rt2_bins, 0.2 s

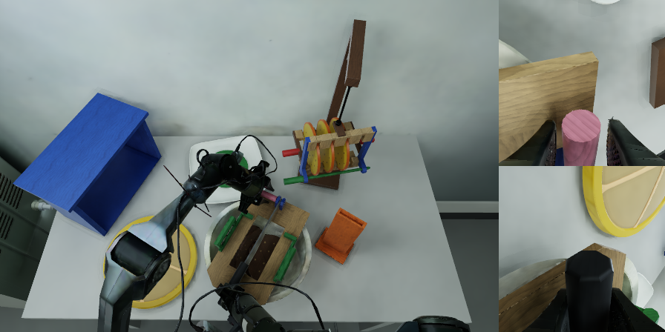R 144 53 131, 55 47 -69, 36 61 70, 20. L 399 -39 120, 9 -50 -86, 83 -44 34, 27. Camera -2 -11 944, 51 2 -86, 0 -100 -2

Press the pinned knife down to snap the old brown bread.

0 129 128 137 132 135 129 255 128 129 130 128 128 128 187
